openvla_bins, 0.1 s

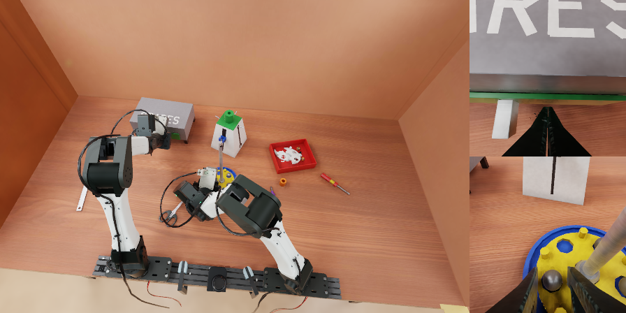R -89 92 1005, 17 -45 88, 98 18 -10, 28. L -296 -78 1086, 9 -17 98, 99 14 -7, 0. Camera 920, 2 -55 -83

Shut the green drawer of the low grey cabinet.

128 124 121 128 127 128 74 128 132 124 131 131 116 41
